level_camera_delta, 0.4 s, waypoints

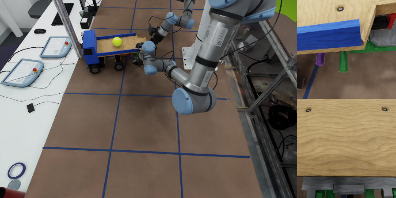R 0 932 1144, -56 83 -10, -18 0 98, 0. L -71 935 969, -23 88 41, 97 17 18, 0. Camera 998, 0 82 57, 100 0 0

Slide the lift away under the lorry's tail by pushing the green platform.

R484499498500500501500 L500500500
